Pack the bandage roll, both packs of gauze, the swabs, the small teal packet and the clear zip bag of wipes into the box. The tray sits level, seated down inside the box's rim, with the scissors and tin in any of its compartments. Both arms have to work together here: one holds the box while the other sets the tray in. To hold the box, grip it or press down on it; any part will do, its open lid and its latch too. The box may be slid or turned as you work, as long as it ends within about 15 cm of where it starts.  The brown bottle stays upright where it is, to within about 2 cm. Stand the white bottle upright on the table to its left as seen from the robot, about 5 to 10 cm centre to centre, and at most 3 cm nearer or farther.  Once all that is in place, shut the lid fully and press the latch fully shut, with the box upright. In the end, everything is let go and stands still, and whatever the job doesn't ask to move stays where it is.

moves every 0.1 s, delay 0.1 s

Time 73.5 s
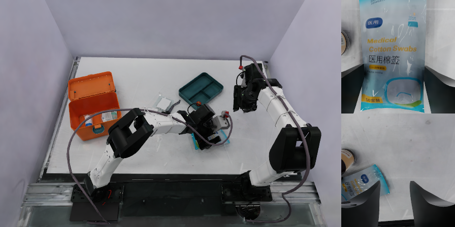C558 R580703382503591541600499493038 L546729358562578511523495403083

L516408508509500488490
L516427508509500488490
L511447505508500490490
L506464502506500493490
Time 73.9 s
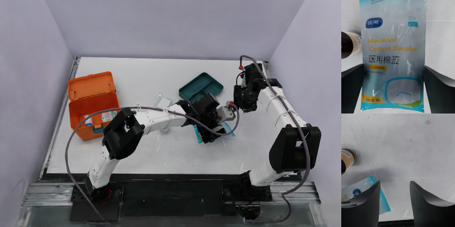C558 R580703382503591541600499493038 L548713359564576512523496403083

L505469502506500493490
L507468503507500493490
L508467503507500492490
L508468503507500492490
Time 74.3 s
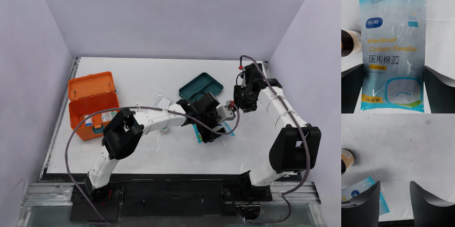C558 R580703382503591541600499493038 L547712359563576513524496403083

L507472504506500493490
L507482504504500494490
L506494502502501497490
L504503501
